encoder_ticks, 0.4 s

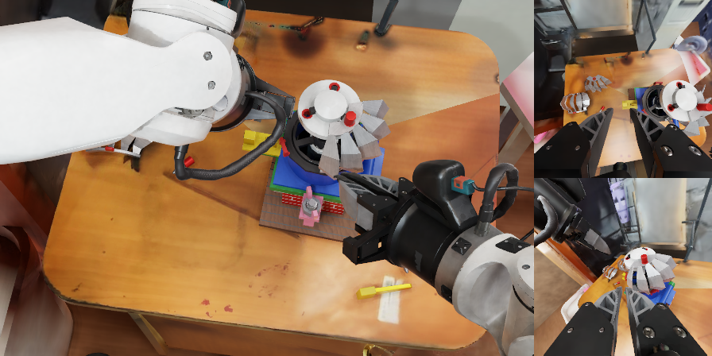R joints -56 -22 12 -124 78 -3 -22, 378 -70 222, 68 57 -47, 46 -82 -34, 8. L joints -3 -58 23 -99 -137 23 49, 478 47 227, 39 -16 -91, -30 -95 4, 28. Camera 95 19 924, 39 -1 -92, -2 -100 0
1407,1794,2179,633,2933,2011,1795,8,2014,1392,2309,927,491,2312,2602,28

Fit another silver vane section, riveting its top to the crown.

1407,1794,2179,633,2933,2011,1795,7,2027,1422,2340,938,590,2346,2507,29
